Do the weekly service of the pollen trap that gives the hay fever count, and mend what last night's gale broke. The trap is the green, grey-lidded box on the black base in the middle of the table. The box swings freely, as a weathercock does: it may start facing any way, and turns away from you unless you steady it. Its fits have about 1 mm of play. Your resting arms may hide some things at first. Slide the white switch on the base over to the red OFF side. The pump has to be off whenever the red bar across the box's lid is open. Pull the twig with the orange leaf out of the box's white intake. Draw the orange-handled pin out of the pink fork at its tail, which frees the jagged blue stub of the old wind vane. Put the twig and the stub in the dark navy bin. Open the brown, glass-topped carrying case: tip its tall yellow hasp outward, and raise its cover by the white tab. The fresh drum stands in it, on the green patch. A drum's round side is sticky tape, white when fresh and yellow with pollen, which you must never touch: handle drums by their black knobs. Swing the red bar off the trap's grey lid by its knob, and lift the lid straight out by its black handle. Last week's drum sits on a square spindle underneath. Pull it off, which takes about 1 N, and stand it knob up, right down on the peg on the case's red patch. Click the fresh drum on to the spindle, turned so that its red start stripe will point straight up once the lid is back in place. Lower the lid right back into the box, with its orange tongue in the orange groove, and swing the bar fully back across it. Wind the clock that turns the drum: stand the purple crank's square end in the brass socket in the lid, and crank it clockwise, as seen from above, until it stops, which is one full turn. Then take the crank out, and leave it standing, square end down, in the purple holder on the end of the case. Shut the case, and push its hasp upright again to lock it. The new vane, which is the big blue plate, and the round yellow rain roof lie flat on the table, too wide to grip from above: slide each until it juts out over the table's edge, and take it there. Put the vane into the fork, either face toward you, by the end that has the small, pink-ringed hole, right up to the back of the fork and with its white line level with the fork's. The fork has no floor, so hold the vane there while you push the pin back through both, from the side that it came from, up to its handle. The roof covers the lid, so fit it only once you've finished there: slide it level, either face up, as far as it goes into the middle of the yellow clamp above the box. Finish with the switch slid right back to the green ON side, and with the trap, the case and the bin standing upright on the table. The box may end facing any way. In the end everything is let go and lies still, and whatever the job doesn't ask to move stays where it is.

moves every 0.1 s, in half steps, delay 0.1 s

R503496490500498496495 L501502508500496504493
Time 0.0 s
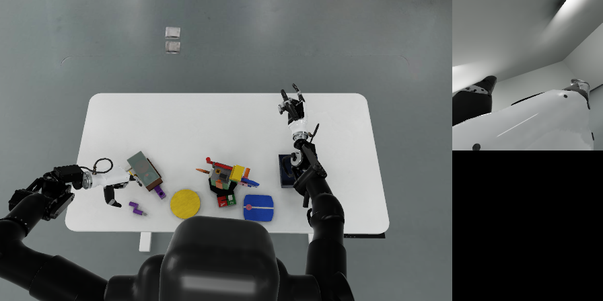C568 R546744407458443571546554571089e565726291 L413768317541577451561517577084e373681264

R504492478501496490495 L499504514503494508493
R510490473501496488500 L503504516503494508500
R512490473501496488500 L503504518503494510500
R510490473501496488500 L503504518503494510500
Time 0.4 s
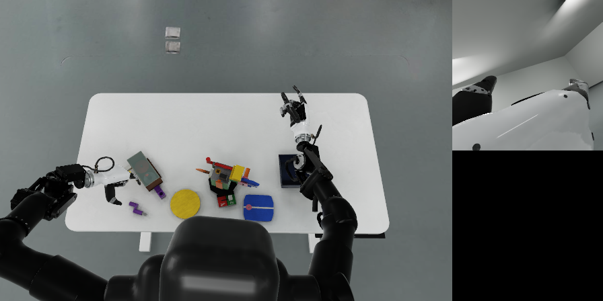C568 R546743403453445569547551572087e573725289 L412769319539580453556520581080e374681264

R512492473501496488500 L503502518503494508500
R508494479501496492500 L503500514500496506500
R508494479501496490500 L505500514502496506478
R504492476501496488500 L503500518503494508478
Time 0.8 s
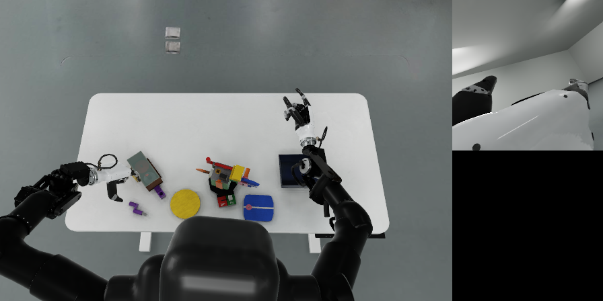C568 R547741398447449567549546574087e580722286 L412770323535583456551522583073e374681265

R508492473501496488500 L504500520503492510492
R508492471501494486500 L506500522503492510500
R508492471501496486500 L506502520503494510500
R508494477501496490500e524498478 L505500518503496508500
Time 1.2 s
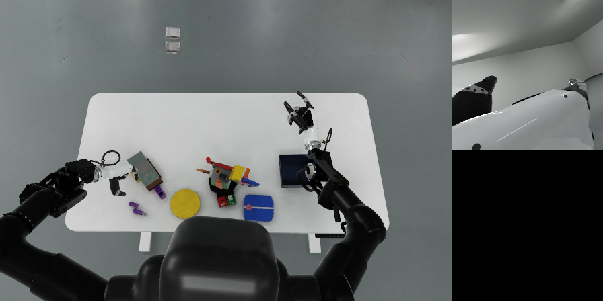C568 R548739393440453565550541576087e587719282 L412771326532586460544525587057e375681267

R506496475501496488500e522500476 L505500518503494508477
R508498473501496488500 L504500522503492512477
R504496472501494486500 L506500522503492512493
R504496472501494484500 L508498523503494512500
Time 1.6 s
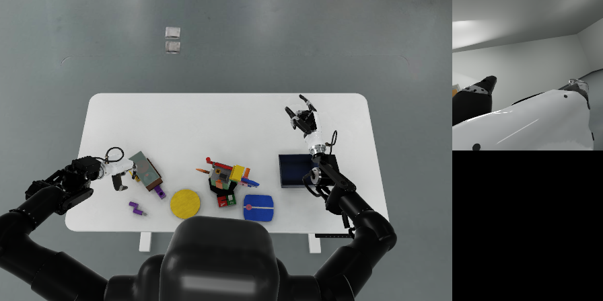C568 R549738388434458562551536578087e592718278 L411771330527589463536526589034e376681269

R504496472501494486500 L506500522503494510500
R504498472501494486500 L506502524503492510478
R504500472501494484500 L504506524503490514478
R504500472501494484500 L506506526503492514493
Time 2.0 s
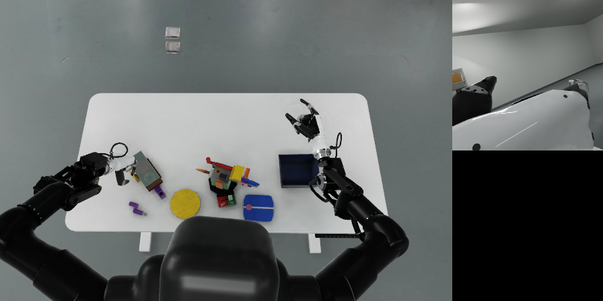C568 R549737382427465558550529581087e596714275 L411772335521592466527527592016e378681272

R502500472501494484500 L508506523503492512500
R500502478501496486500 L506504520503494510500
R500502480501496488493e513496483 L505508518503494510491
R498502478501494486493e512496481 L504514522503492510491
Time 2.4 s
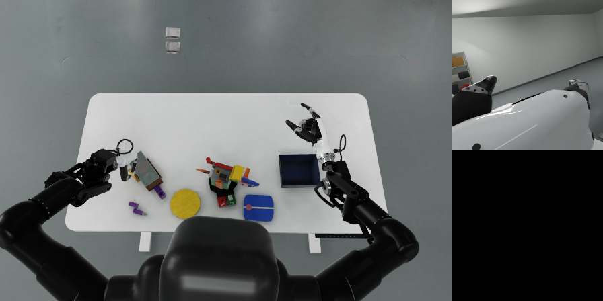C568 R548737377421473555550523583084e600710272 L411773339515594469519528594006e381683276

R500504476501496486500 L506518524503492510500
R500504476501496486500 L504522522501492512500
R498504476501494486500 L506522520501492512500
R498506478501494486500 L505522518501494510500
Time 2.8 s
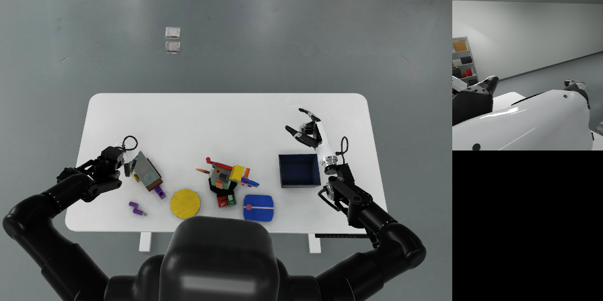C568 R548737372416481552549517586080e602708268 L411777344508596472510527596000e385686281

R498506478501494486500 L505524516501494508500
R496504478501496486500 L503526514503494508500
R496504478501496486500 L505528514503494510500
R494504478501494488500 L503528514501494510500
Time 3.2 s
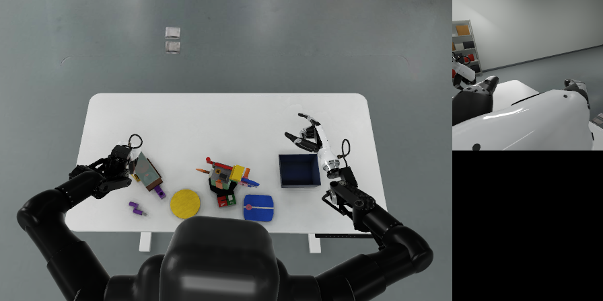C568 R547739367413489548547512587080e604705266 L411781348503597475503525597000e389690285

R499502486501496492500 L507520509500496506500
R497506484501496488493 L504510502
R492508479501494484493 L502506498
R492508475501494484500
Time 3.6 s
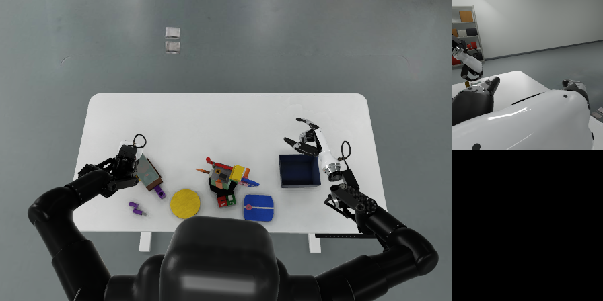C568 R546740364411497545545507589075e605703265 L412784350500597475500525597000e392692287

R492508475501494484500
R495506482501494488500
R495506482501496490495 Le506490505
R492510479501494486495 Le506488505
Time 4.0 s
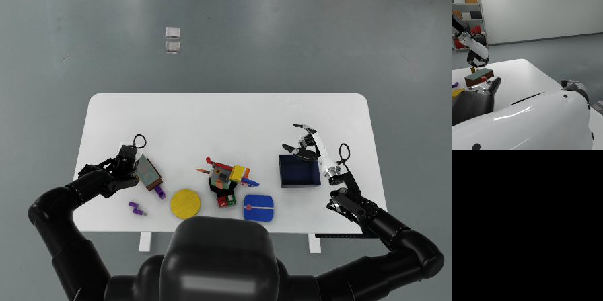C568 R544742359409506541541502591072e606700263 L411785349500597475500525597000e392692287

R490512475501494484500 L505492510
R492508477503494484500 L502494506
R490508479501494488500
R492508481501496488495
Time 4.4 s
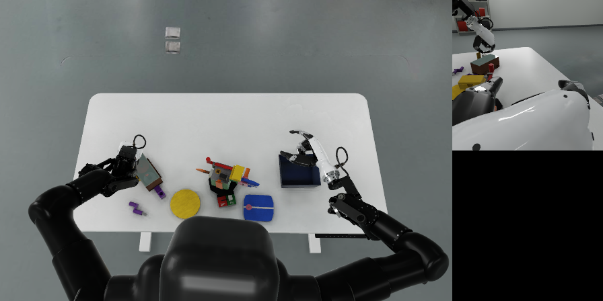C568 R542744354408515537537497593068e607698262 L411785350500597475500525597000e393691288

R490510479501496488495
R490512477501494488500
R490512477501494486500
R490512477501494486500
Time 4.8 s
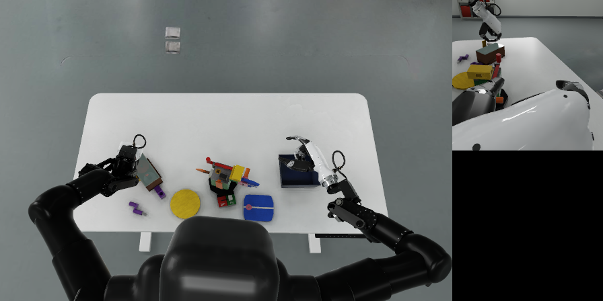C568 R540747350409524534533493594063e607696261 L411784350500597475500525597000e393691288

R493506485501496492500
R495506484501498492495 Le506488505
R492510479501496488495 Le506488505
R488512477501494488500 L509494507
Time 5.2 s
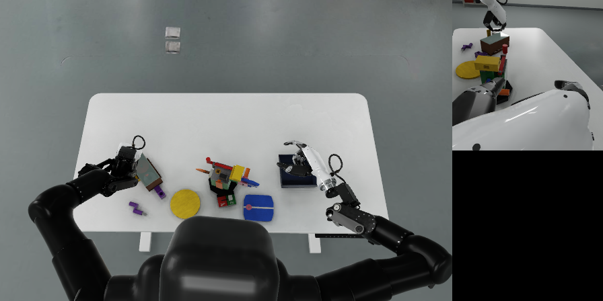C568 R539749346410531531529489595060e608695260 L411785349500597474499526597000e393690289

R490510479501496488500e503504488 L506498503
R490512477501496488500e503506486 L504500502
R492516475499496490500
R490514475499496490493
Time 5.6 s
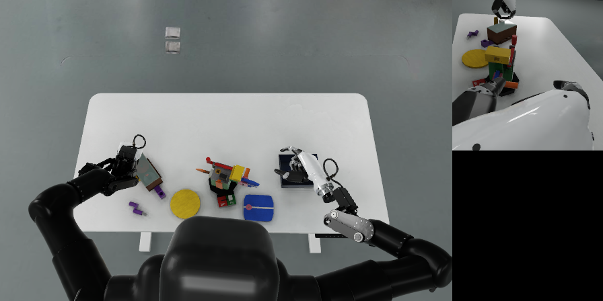C568 R537751341412539529525486596058e608695258 L411784349500597475500525597000e394690289

R490514475501496490493
R490512477501496492500
R490514477499496490500
R488514475499496490500 Le506488505
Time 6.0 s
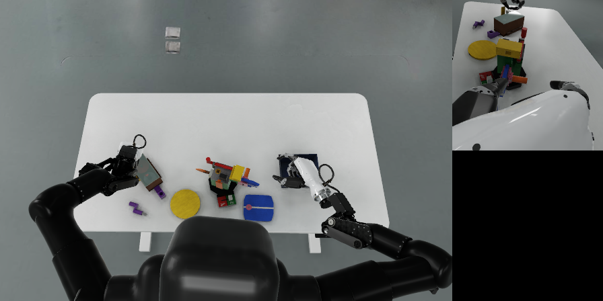C568 R535754336414545526521483596051e608695258 L412784350500597475500525597000e394690289

R488510477501496492500e503510490 Le508488505
R488512477501496490500e503512488 L504494506
R495514482498498494500
R491510483498498496493
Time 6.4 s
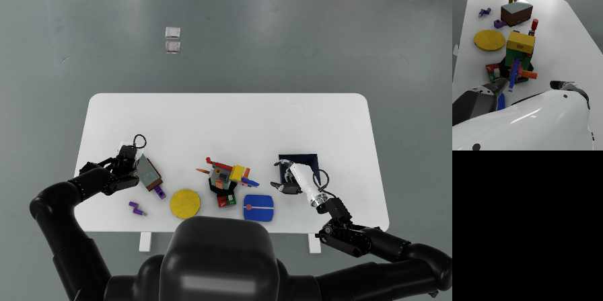C568 R533757332417551524517481597051e609696257 L412784350500597475500525597000e395688290

R488512481501498494493
R486516475501496494500
R486516475500496494500
R486516477500498494500e501520488
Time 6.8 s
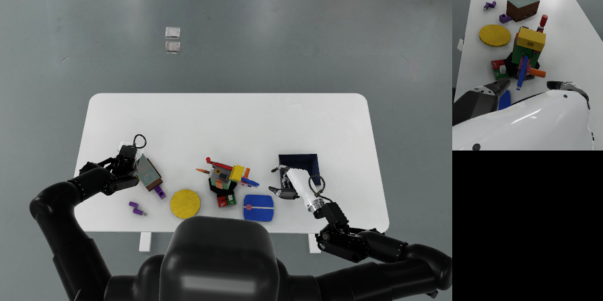C568 R531759328419554523514480597044e609698256 L412784350500597475500525597000e395688290

R484516477500498494500e501524486
R486520473498498494500 Le506490505
R486516475498496494500 Le508488505
R484518479500496494500 L504494506
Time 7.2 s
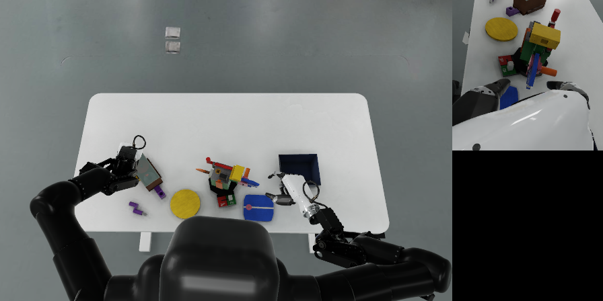C568 R528762324422559522511479597044e608701255 L411785349500597474500526597000e396688290

R484520481 L502498502
R482520481500498496500e497534486
R482520481e497538482
R482524479498500498500
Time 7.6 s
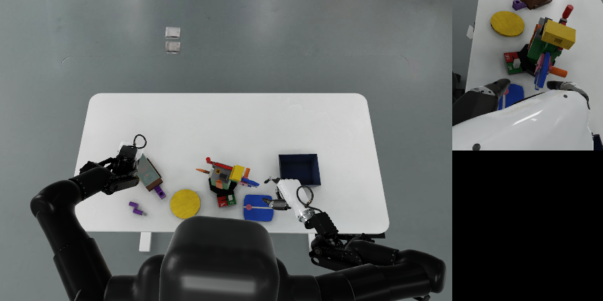C568 R525766320424562521508477597044e608705255 L412784350500597475500525597000e396687291

R482522481498498496500
R483520483498498496500
R485520483500498496500e493534483 Le508490505
R483522485e490540477 Le508490505
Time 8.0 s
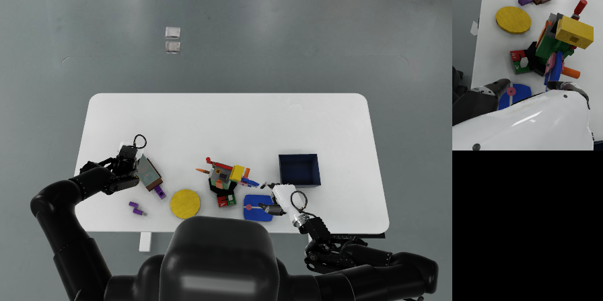C568 R522770317426564520506477597044e607711254 L411785349500597475500525597000e396687291

R485528487 L509494507
R483526491498500498500 L506496505
R481524494 L504498504
R481524494500498498500e484540477
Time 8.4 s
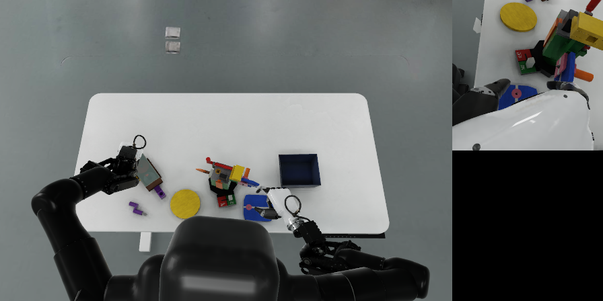C568 R519775315427566519505478597044e604718251 L411785349500597475500525597000e397686291

R481526494e481544469
R483526489
R483524491500500498500
R484524495
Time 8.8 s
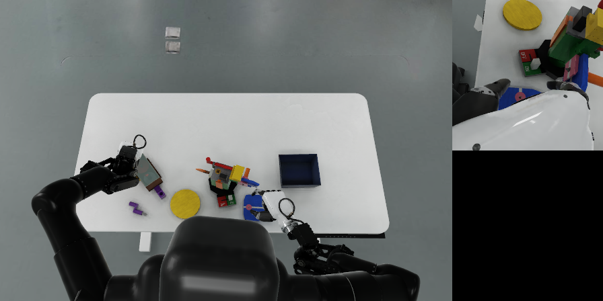C568 R516780314428567519504477597044e601725247 L412784350500597475500525597000e397686291

R482526497e478536480 Le508490505
R482526499e476536476 Le510488505
R484524497 L502496504
R484520499
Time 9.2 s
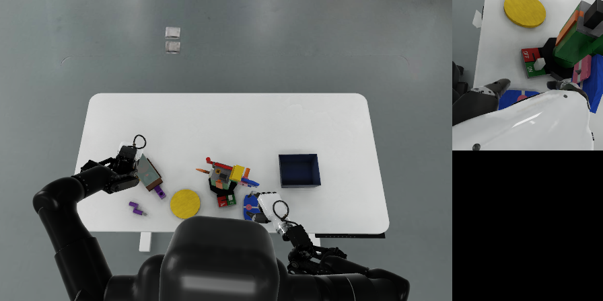C568 R512785314429567519504477597044e597731245 L412784350500597475500525597000e398685292

R484518501
R486516501e480524482
R488514501500498498500e480522478
R492512497
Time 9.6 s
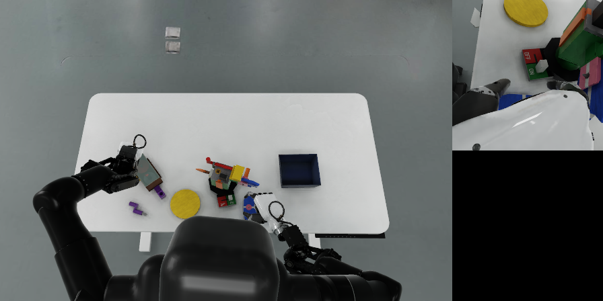C568 R510788314429568518503477597044e594735244 L412784350500597475500525597000e398684292

R492508501
R494510502
R492510503e485516485 Le508492505
R492508501e482516481 Le510490505
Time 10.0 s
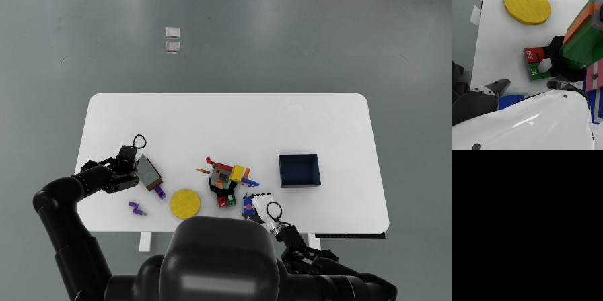C568 R509790314429568518503477597044e592737242 L411785349500597475500525597000e399684292

R494510499 L508496505
R494510500 L506498503
R494506502
R494504502
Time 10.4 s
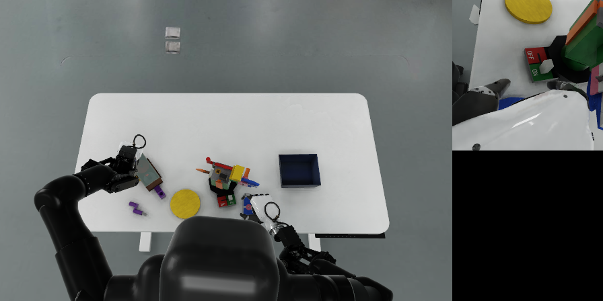C568 R507792314429568518503478597044e590739240 L411784350500597475500525597000e400683293

R494504502e487510485
R494506500e487512483
R496508498
R496506500
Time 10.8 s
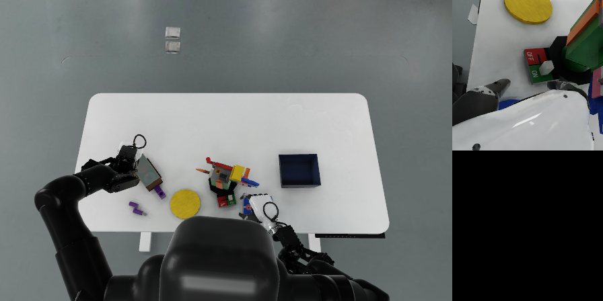C568 R506793314429568518503477597044e588741238 L412784350500597475500525597000e400683293

R496504502
R496504502 Le508492505
R496504502 Le510490505
R496504500 L504496506
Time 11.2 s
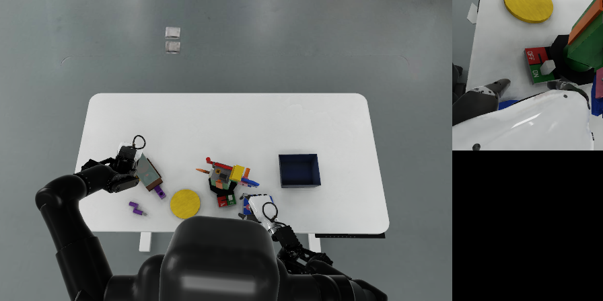C568 R506794315429568518503478597044e587741238 L411785349500597474500526597000e401683293

R494504500e489508489 L502498502
R494504502e489508489
R496504500
hold
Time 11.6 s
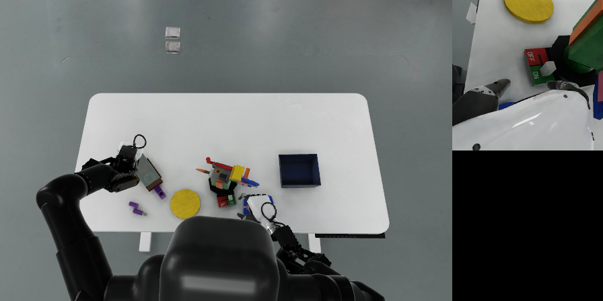C568 R505795315429568518503477597044e585743237 L412784350500597475500525597000e401682293

hold
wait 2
R497508508 L494508495
R491516515 L487516489
R486518519 L484522481
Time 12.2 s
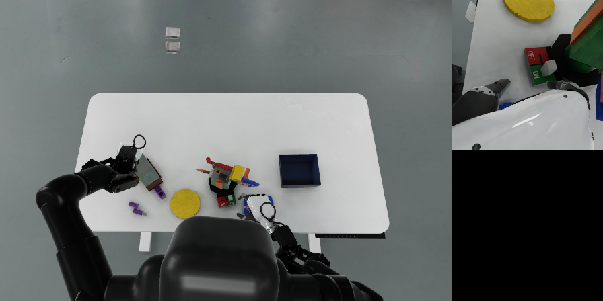C568 R505797315429568518503478597044e584743238 L411785349500597476500524597000e401682293

R487510515 L489518485
R487504507 L485510485
R486504503 L483506483
R486504503 L480506482
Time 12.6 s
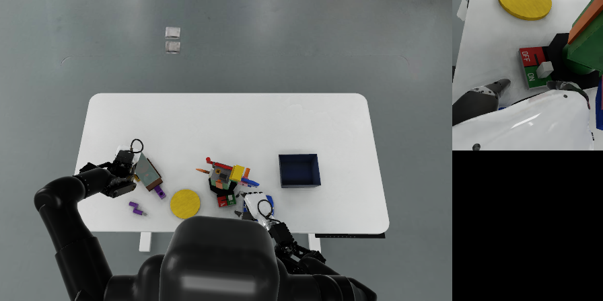C568 R502799318429568518503477597044e582745239 L408787347500597476500524597000e399683292

R488502503 L481508484
R492500503 L487506487
R490500501 L489506489
R488500499 L487508489
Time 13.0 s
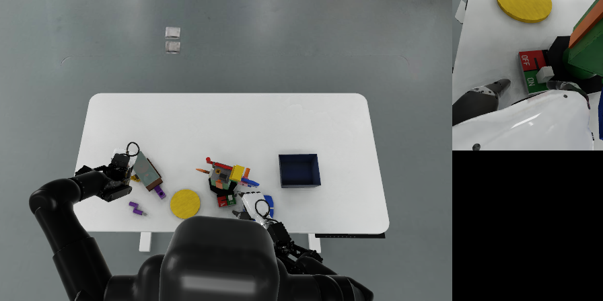C568 R500800318429568518503477597044e580746240 L405788344500597476500524597000e397683291

R486500497 L485510487
R488500497 L487508489e502498502
R490500497 L491508489e504496502
R490500497 L500502496
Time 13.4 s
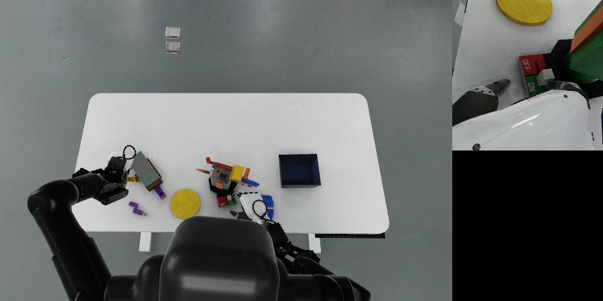C568 R498800318429568518503477597044e578747240 L402790342500597475499525597000e396683291

R488500497 L498504496
R488500497 L496504496
R488500497 L494506495
R490500497 L494506495
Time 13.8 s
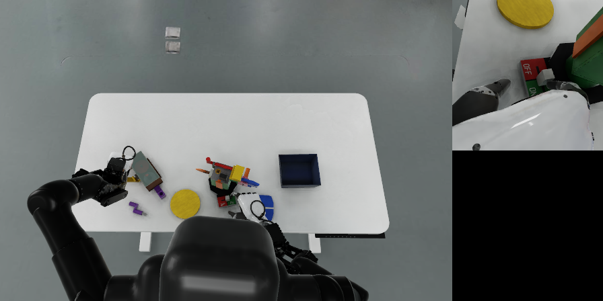C568 R497800318429568518503477597044e577748240 L402790342500597475500525597000e396683291

R490498499 L494506495
R492500499 L496506494
R492498499 L496504496
R492498499 L498502496
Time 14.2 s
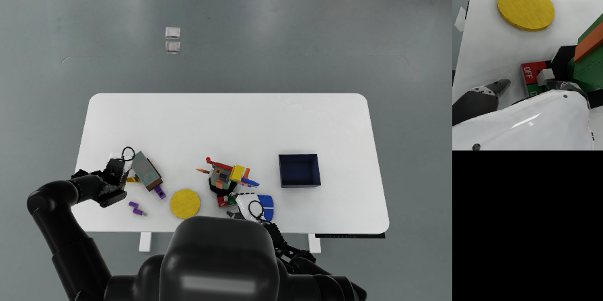C568 R495800317429568518503477597044e576748240 L402790341500597475500525597000e396683291

R492498499 L498502496
R492498497 L498502498
R490498497
R490498497
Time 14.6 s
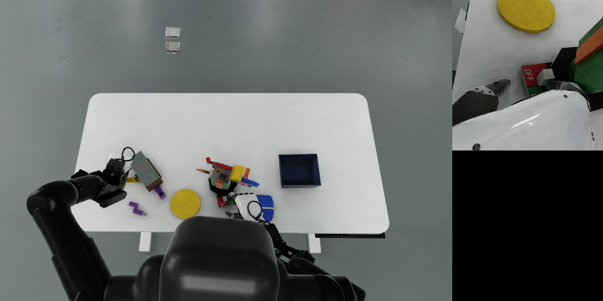C568 R494800317429568518503477597044e576749240 L401790341500597475500525597000e396683290

R490500499
R492500499
R492498499
R494498499
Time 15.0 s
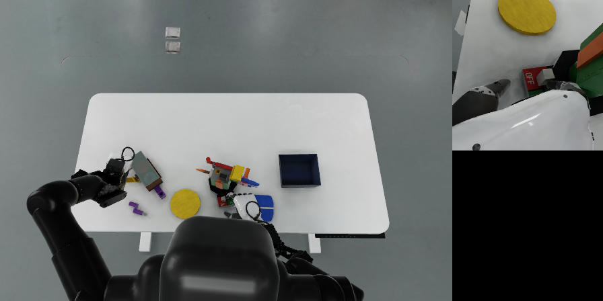C568 R493800317429568518503477597044e575749240 L401790341500597475500525597000e396683290

R496498498
R496498498
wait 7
L502490502
R498500500 L504478504498500498500
R496500500 L507468509
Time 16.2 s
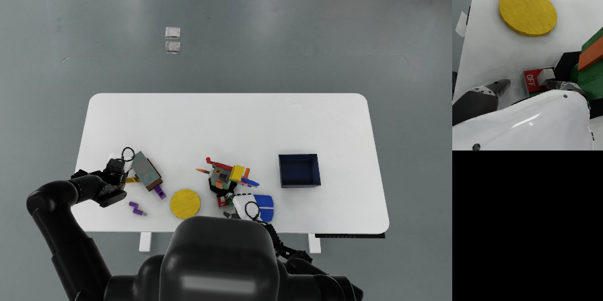C568 R492800317429568518503477597044e575749241 L401790341500597474500526597000e396683290

L505476512
R510494501 L495484508501490492514
R520488500 L484486505497484486505
R528488502 L473484508497482486500
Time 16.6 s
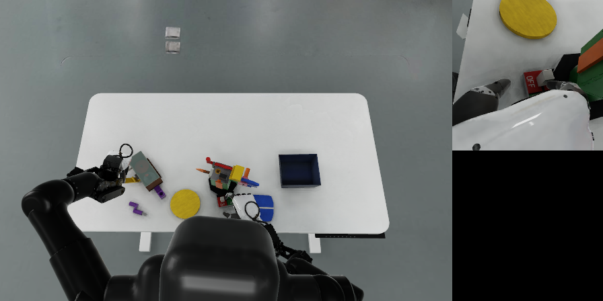C568 R493799317429568518503477597044e575749241 L401786341505596473498528596003e395680289

R522486500 L479488508499484490506
R512478499498500500500 L482492505499488492508
R506474498 L488494505499490492500
R506474498498500500500 L486494505499490492500
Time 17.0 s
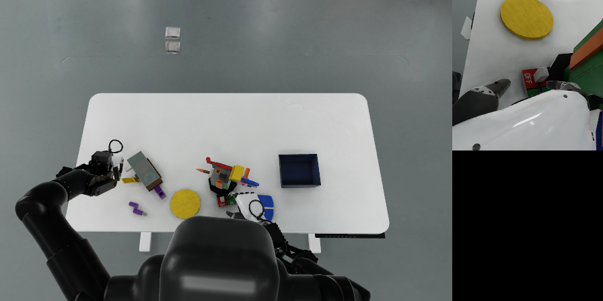C568 R495794316428568517502478597044e579747240 L397784342515595472490530595004e392680287

R506474498 L488496505499490492500
R506474498498498500500 L486496505499490492500
R506478498e501498484 L490496503500492494500
R506478501498500500500e499500482 L490494503500492494509
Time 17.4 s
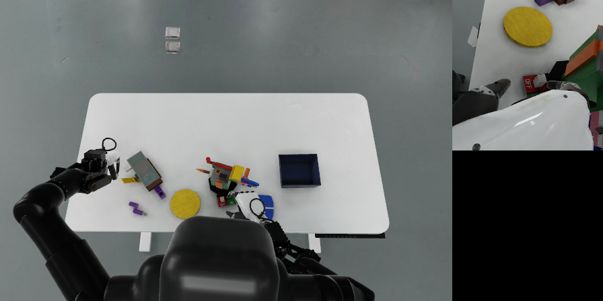C568 R495789315428567515501479598044e581746240 L395784343521593472486532594004e391680286

R502476498496500502500 L492494505500492494509
R502472498498498502500 L490496505500490494505
R504472500 L492496505499490492500
R504472502498500502500e495502486 L490496505499492492500
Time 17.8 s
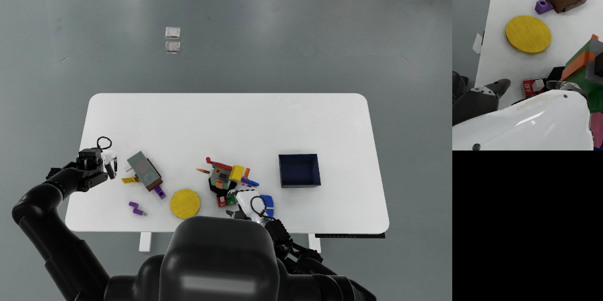C568 R495783315427567513499481598044e581746238 L393783343527592472482534592010e390680286

R502472502498498502500e491504483 L488496505499492492500
R500474498 L490496505500490494500
R500484498498500502500 L494498502500494496500
R500484500496500502500 L496498502500494496511
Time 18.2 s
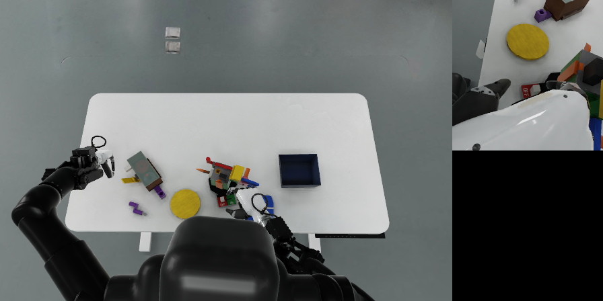C568 R495777314426566511498481598044e580746236 L392783344533590473478536591010e389681285

R502478502496498502500e487506491 L494498504500492494511
R500470506498496502500e483508489 L494496504500492494506
R498472502 L494498504500492494500
R498470502498498502500 L494498504499492492500
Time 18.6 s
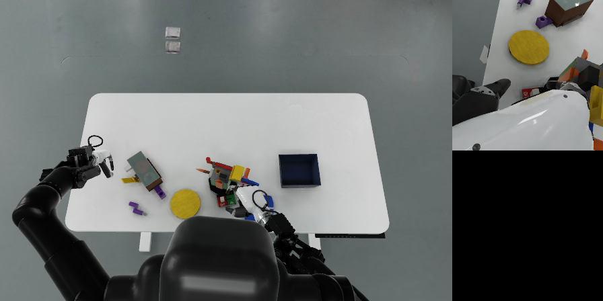C568 R494773314425565508496484599044e578747236 L391783344538589473475537589018e389682285

R500470504496498502500 L494498504498492494500
R500470506498498502500e480510496 L494498504498492494500
R500474506498498502500e473514490 L498498504500492494500
R497476508497498506495 L498500502500492494511
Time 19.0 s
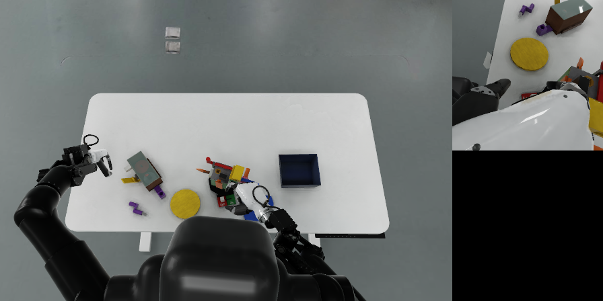C568 R494767315424565505494486599044e576748237 L389782344543586474472540587018e389683285

R497474512494496504495 L498500504500492494511
R497472516496494504500 L498500504500492494506
R497470518498496504500e476512520 L500500504499492492500
R497476516496496502500e469512519 L500500504499492492500
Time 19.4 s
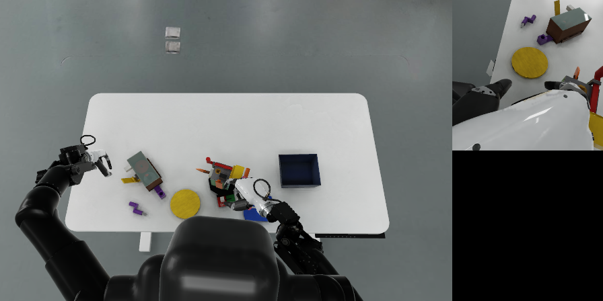C568 R493762316422562499490489599040e573750240 L389783345548584476469542585026e389685285

R493474517495496506500 L498500504500492494500
R496474518496496504500 L500500504500494494500
R499476518496496502500 L500500504500494494500
R498478520496496504500 L500500504500492494511
